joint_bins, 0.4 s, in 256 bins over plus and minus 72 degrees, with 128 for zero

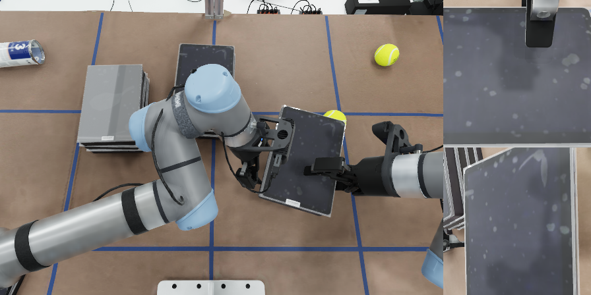R joints 32 -92 115 -33 110 99, 352 -244 167, 18 55 -82, -25 -78 -58, 88. L joints -28 -146 -80 -110 -123 27, 392 -126 140, -12 -38 -92, -95 30 0, 88. Camera 195 -15 793, 35 -2 -94, -1 -100 2

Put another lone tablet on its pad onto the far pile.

133 147 123 113 136 123 255 119 137 118 131 122 128 255
